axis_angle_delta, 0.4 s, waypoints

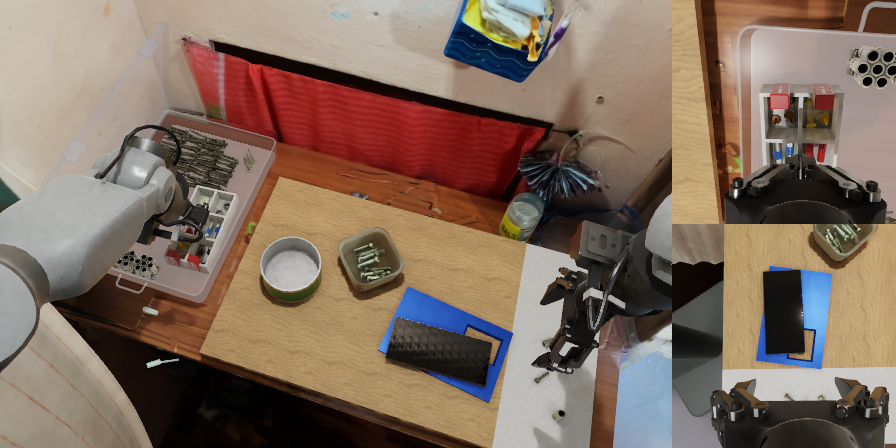R 289 -302 184, 10 14 -99, 84 -55 0, 89. L 673 125 31, 26 -16 -95, 50 86 -1, 4. Camera 123 27 896, 49 -14 -86, -27 -96 0

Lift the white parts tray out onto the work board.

right position: 0.0 0.0 0.0; rotation: 0.30 0.82 0.49 0.1
left position: -1.2 -0.1 5.0; rotation: -0.06 -0.02 1.00 3.4; gripper: 0.0
